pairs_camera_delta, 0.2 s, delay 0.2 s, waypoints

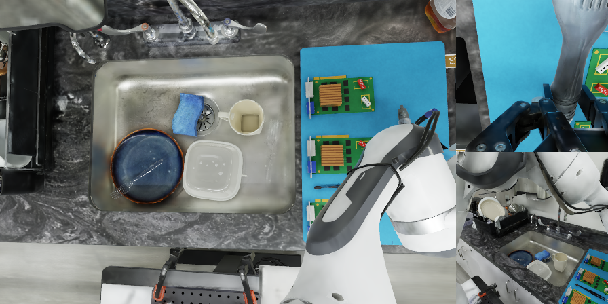R 384 17 739, 12 -11 99, -99 4 12, 34. Camera 865, -13 -8 -99

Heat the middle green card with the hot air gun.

position x=-52 y=+49 z=-37 rotation rx=-15.4 ry=+0.7 rz=+3.5 grip=-34
